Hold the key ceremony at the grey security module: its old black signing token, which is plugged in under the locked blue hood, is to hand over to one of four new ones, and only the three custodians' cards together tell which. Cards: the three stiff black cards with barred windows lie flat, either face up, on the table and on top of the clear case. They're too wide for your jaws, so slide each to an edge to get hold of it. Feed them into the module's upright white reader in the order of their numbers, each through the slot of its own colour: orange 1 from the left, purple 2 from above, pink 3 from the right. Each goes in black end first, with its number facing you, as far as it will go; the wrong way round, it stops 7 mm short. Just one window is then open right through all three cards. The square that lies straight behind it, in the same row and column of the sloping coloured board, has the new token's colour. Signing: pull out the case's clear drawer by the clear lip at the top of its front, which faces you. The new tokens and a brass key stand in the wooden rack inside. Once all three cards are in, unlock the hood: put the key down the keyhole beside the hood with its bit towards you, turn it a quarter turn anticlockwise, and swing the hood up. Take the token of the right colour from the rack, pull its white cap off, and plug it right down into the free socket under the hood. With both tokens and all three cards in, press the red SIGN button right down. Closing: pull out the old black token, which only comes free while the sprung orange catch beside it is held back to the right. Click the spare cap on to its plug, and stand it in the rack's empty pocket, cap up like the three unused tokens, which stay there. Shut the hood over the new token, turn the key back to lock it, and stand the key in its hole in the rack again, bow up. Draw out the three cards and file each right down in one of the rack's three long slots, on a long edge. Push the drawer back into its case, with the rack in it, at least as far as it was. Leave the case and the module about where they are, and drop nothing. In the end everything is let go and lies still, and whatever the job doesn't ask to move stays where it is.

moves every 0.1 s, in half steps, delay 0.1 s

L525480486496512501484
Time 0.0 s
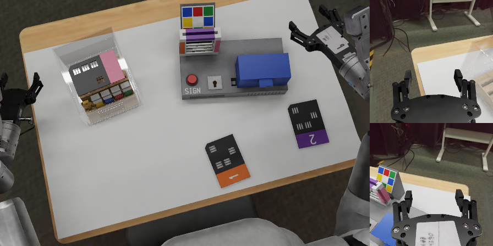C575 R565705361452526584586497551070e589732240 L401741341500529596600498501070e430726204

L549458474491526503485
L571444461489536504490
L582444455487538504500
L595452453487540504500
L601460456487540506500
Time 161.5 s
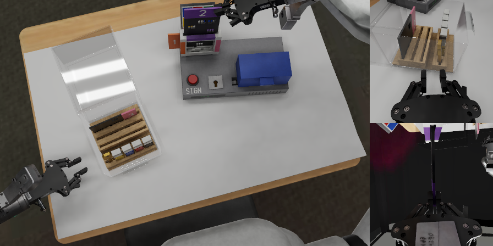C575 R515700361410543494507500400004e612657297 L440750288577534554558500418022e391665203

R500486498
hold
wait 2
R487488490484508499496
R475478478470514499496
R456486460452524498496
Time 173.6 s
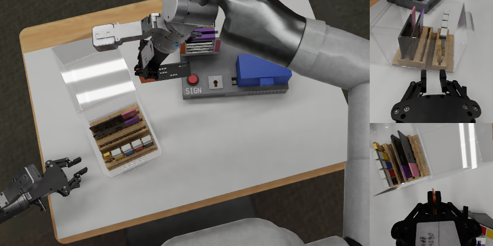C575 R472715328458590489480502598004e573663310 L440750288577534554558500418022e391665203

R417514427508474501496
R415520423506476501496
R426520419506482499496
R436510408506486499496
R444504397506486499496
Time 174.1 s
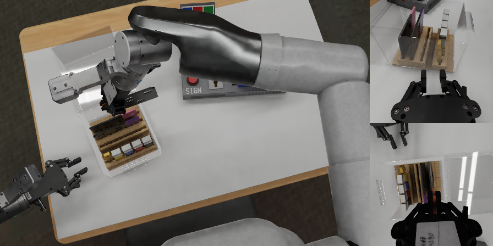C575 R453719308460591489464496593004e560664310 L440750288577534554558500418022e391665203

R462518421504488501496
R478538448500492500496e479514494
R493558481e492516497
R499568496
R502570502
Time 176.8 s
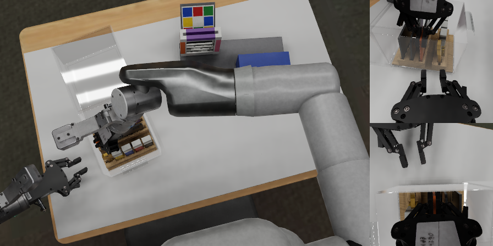C575 R448747299455588485458494591004e556677308 L440750288577534554558500418022e391665203

R504504503
R504504503
R504504503
R504504503
R504504503
R504504503
R504504503
R504504503
R502504502
R502504502
R502504502
R504504501500500500514
R504504499500500500508
R503494496500500500506
R500478490
R498458489
R495440491
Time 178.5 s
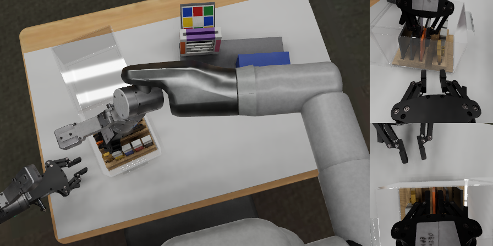C575 R450745298456589485459494591012e558678308 L440750288577534554558500418022e391665203

R503436480500510502500
R515440468500522500500
R522456455500522500500
R522472453498522502500e518506501
R524482455495522503500e519476507
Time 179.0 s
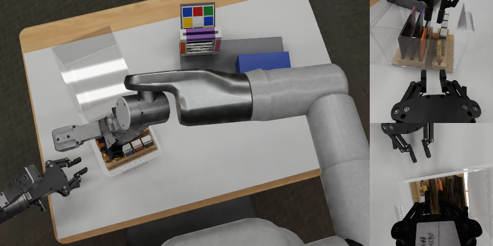C575 R454735292455589493474495597012e561679308 L440750288577534554558500418022e391665203

R532486469502522500500
R536488465502522498500
R536490455498522500500e518502501
R545494449497530504500e525482506
R557500447499540506500
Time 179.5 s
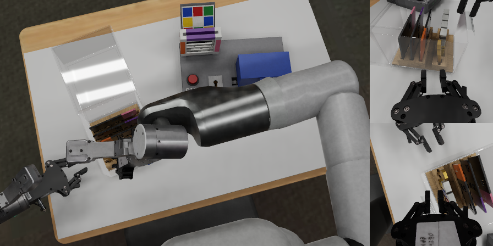C575 R465734282455589506504496600012e566679309 L440750288577534554558500418022e391665203

R557518449499548508500
R550532454498554512500e507516497
R528536464496544513500e495516495
R507532481498530512500
R497516491499514506500
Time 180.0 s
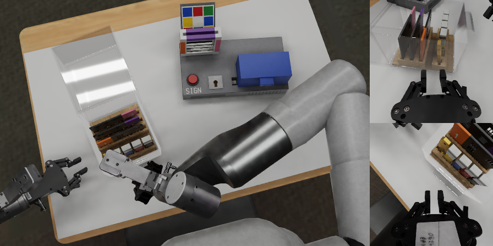C575 R473740277452584524542498591012e569680308 L440750288577534554558500418022e391665203

R498506488e492498501
R495496493e495490503
R495494495
R495494495
R496494497
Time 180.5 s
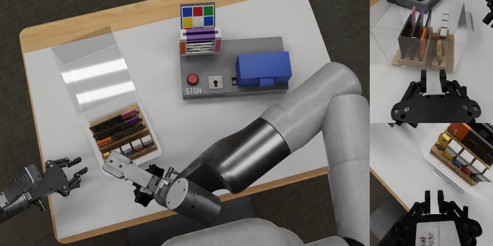C575 R473741276452585524543499590012e567680308 L440750288577534554558500418022e391665203

R496494497
R496494497
R496496497
R496496497
R496496497
R496496497
R496496497
R496496497
R493506507
R489516518
R490518527e497472508
R491510527e494462509
R483498542502502500500
R477496553
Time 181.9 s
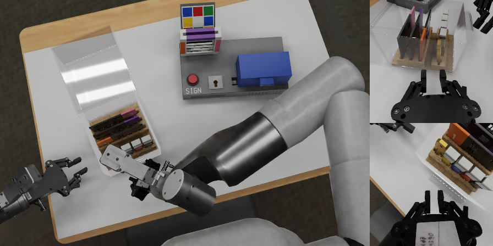C575 R470744280452585522542500591012e567676309 L440750288577534554558500418022e391665203

R473496566500504500500
R471494574e497472506
R468494582e495474503
R470494586
R468494584
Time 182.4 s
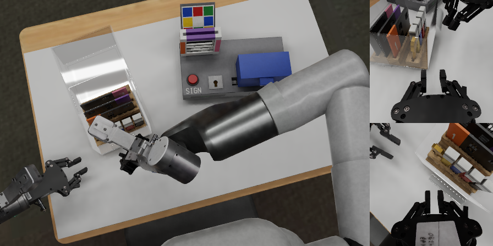C575 R463744297452585522543501590012e567672310 L440750288577534554558500418022e391665203

R466492584
R469492576
R472494568e486508498
R477494553e486510498
R481498541
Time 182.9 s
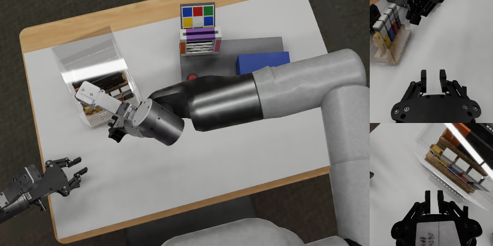C575 R456743313452585523543500590012e565671310 L440750288577534554558500418022e391665203

R490498523
R496496512
R497496504
R497496504
R497496504
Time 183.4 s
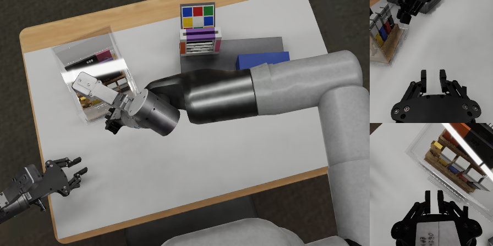C575 R455743316452585523543500590012e564671310 L440750288577534554558500418022e391665203

R497496504
R499496504
hold
hold
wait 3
R509498485500502500540 L500500500500500500540
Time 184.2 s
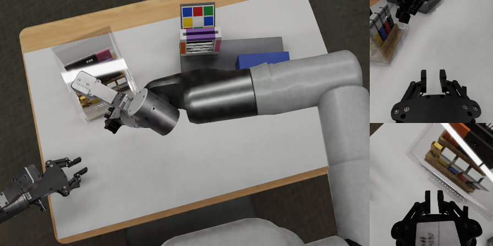C575 R455743316452585523543500590012e565671310 L440750288577534554558500418022e391665203

R517496468500502500540 L500500500500500500540
R530476452500500500540 L500500500500500500536
R542458442498498500528 L500500500500500500517
R551438452500498500516 L500500500500500500507
R558430465500498500507 Le502508490
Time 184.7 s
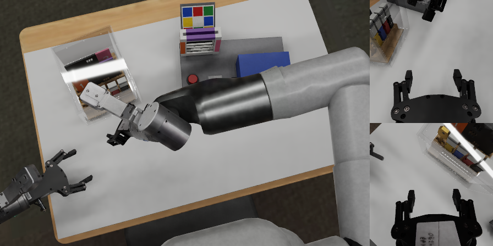C575 R464735306453585524545499589067e570669310 L440750288577534554558500418068e391665202

R548438478e551484498 Le502508488
R539452484e541490497
R521480485 L499504496
R507494493 L500502498
R501502494
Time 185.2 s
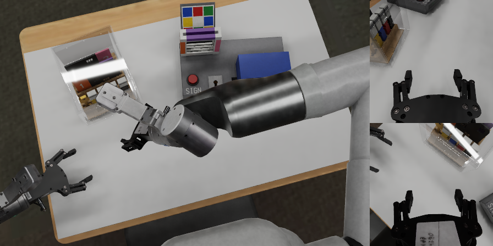C575 R472725304453585524544499590069e578665310 L440749288577534554558500418068e391666201

R501502494
R501502494
R501502494
R501502494
R501502496
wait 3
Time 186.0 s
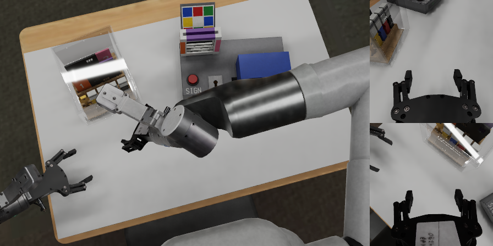C575 R472725303453585524544500590069e578665310 L440750288577534554558500418068e391666201

hold
hold
hold
hold
hold
